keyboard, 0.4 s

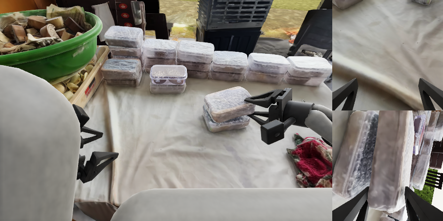R 237 332 337, -62 43 66, -30 -90 31, 44. L -156 353 226, 63 54 56, 67 0 -75, 79. Base. Camera 416, -1 71 70, 100 1 0

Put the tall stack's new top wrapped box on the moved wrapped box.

R> a1 f2 s1 x41
